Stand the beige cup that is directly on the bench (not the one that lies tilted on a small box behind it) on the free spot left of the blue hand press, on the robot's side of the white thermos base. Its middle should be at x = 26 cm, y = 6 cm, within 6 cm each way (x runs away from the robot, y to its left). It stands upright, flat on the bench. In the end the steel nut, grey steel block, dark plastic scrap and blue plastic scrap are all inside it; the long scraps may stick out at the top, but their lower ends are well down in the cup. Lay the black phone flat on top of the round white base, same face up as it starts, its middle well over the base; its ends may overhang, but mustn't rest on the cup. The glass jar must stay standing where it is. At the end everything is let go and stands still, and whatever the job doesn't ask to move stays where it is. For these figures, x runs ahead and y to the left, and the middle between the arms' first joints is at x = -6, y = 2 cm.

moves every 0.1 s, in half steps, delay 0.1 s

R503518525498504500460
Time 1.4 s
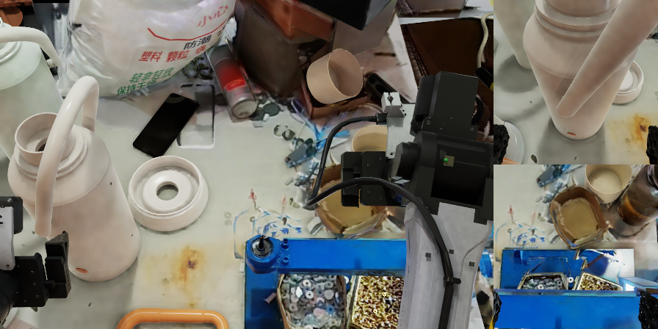C555 R546646344499586551600501500094 L429647322497553585600501503094

R504536547496506500460
R506554569496508500473
R507540559498508500493
R510534564502510498500
R510532570504512498500
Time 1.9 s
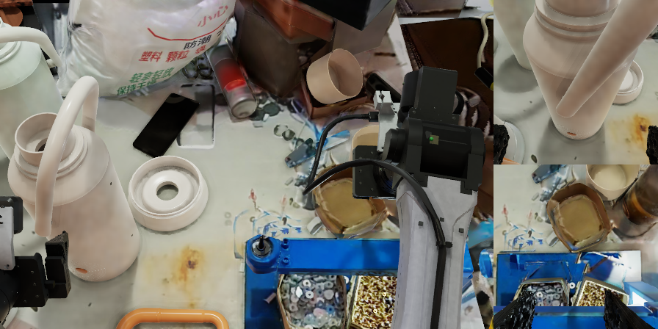C555 R546654351499589546600502498049 L429647322497553585600501503094

R509544580502512498500
R506538563500510500500
R508538563502510498500
R510536566502512498500
R509546578500512498500
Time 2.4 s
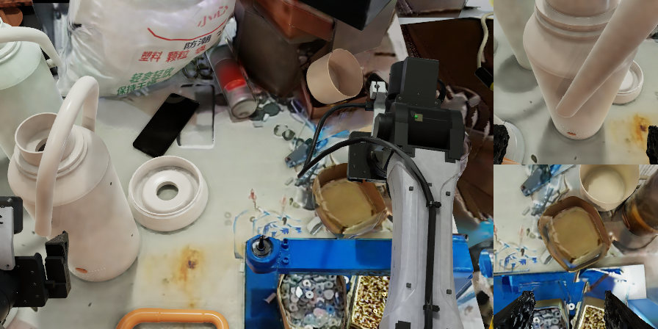C555 R547661362501589545600502493049 L429647322497553585600501503094

R506540563500510498500
R508536565502510498500
R510528570504510497500
R511540580502512498500
R506528567502510498500
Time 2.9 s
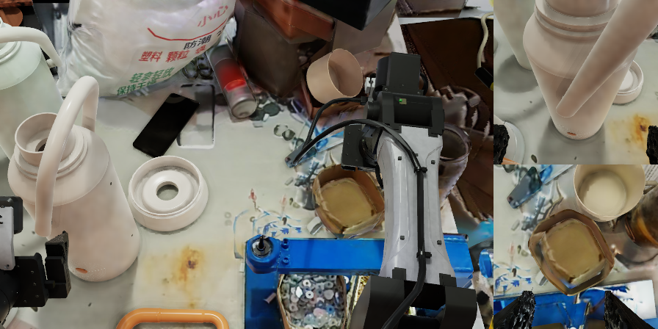C555 R549672372504591541599502487049 L429647322497553585600501503094

R508522567506510497500
R507518573508510497500
R510526588508510497500
R508524569506508497500
R506530567504506497500
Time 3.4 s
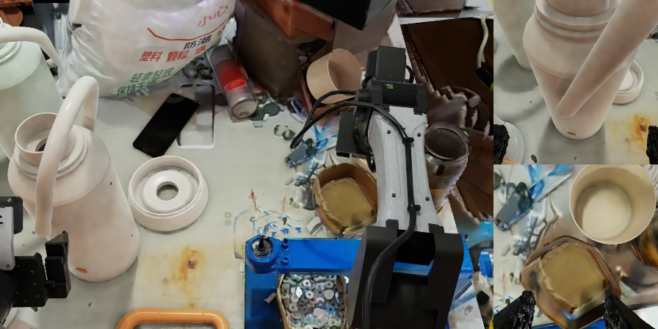C555 R550681384506592539598502482049 L429647322497553585600501503094

R508528569504506497500
R508530582506506497500
R506528565504504498500
R505526555504504498500
R504516549506502497500
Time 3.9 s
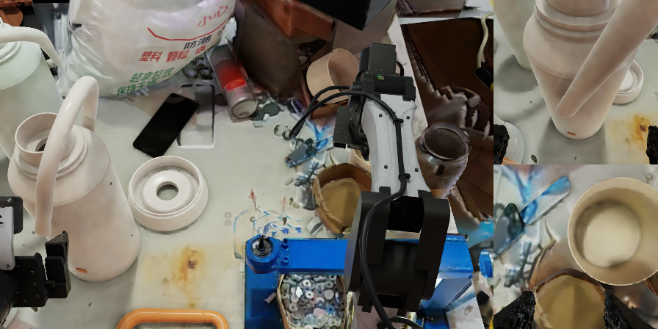C555 R551690394507593537598501480049 L429647322497553585600501503094

R504512551508502497500
R502514547506502497500
R503514543
R502510536
R502508532
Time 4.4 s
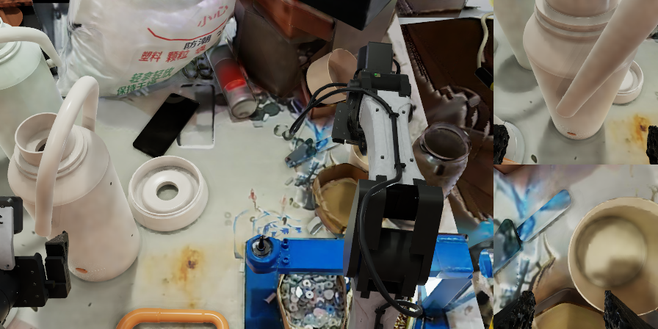C555 R552694400507592538598501479049 L429647322497553585600501503094

R500506530
R502506532
R500508532
R501506526
R500502520
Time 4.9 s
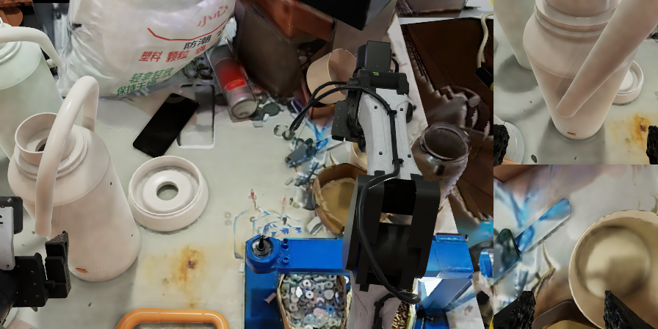C555 R552695403507592539598501479049 L429647322497553585600501503094

R500500518
R500498518
R500498518
R500498516
R500500516
R500500516
R500500516
R498500516
R500500516
R500500516
R500500516
R499524522
R501544526
R501558526
R500550518
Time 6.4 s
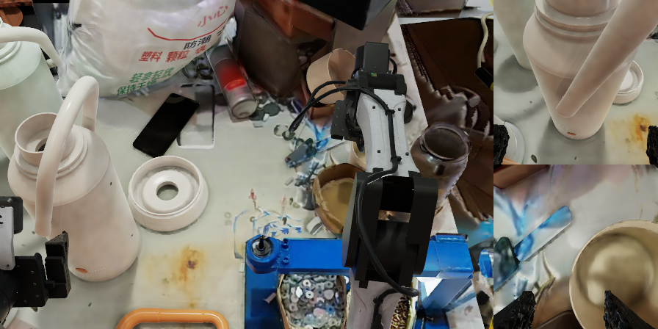C555 R552698406508591540598501479049 L429647322497553585600501503094

R501548512
R501544510
R499544508
R499546506
R499544506
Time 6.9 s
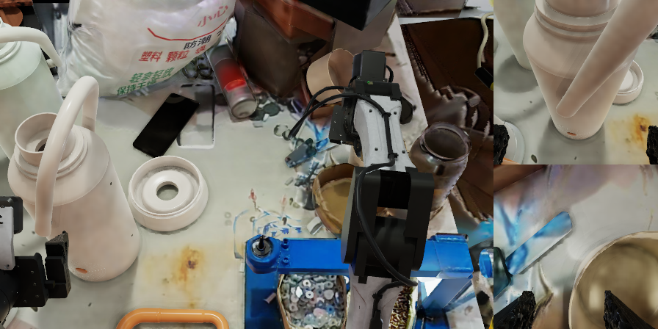C555 R553704408508591541598501479049 L429647322497553585600501503094

R500540504
R500538504
R498538502
R498536502
R498532498
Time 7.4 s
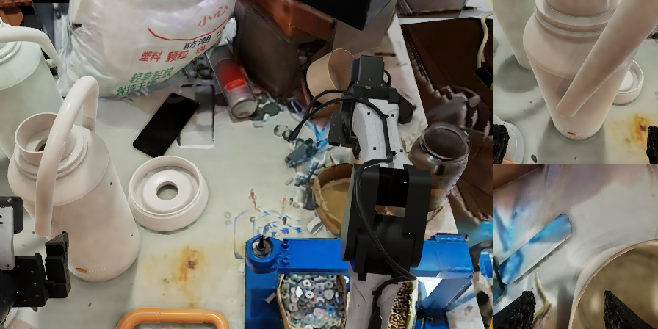C555 R553707410508591542598501479049 L429647322497553585600501503094

R498526498
R497524496
R497522496
R497522496
R497524496494502499500
R497524496494502499500
R497522496
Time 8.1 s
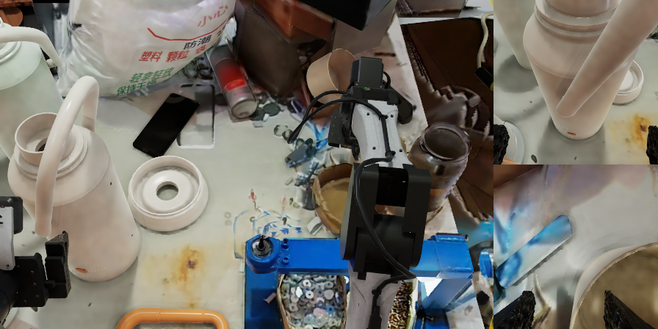C555 R553708410508591542598501479049 L429647322497553585600501503094

R498520496
R498516496
R498516496
R498516496
R498516496
R498514496
R498510496
